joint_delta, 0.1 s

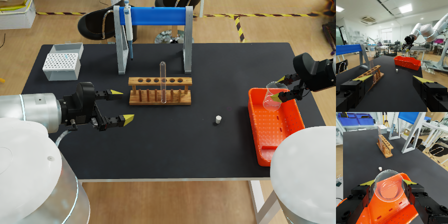R joints -116 90 -42 122 -13 64 -16, 673 -335 187, 31 58 -75, 89 -46 1, 61. L joints 88 100 45 140 22 76 24, 590 141 221, 39 -85 -35, -91 -42 0, 84. Camera 55 23 852, 63 -1 -78, -2 -100 0

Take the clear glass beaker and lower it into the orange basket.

R506527483492499488496459 L500500500500500500500501
